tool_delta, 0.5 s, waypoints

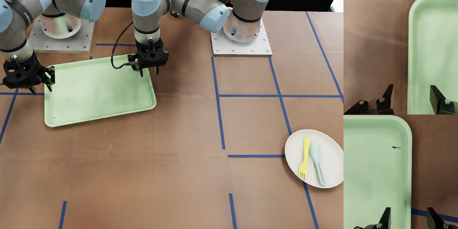R -401 748 517, 0 100 0, -97 0 -24, 48. L -44 748 605, 0 100 0, -97 0 -24, 50. Camera 801, 4 87 50, 100 -5 0

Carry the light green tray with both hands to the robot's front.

R500500530500500500484 L498500528500500500481
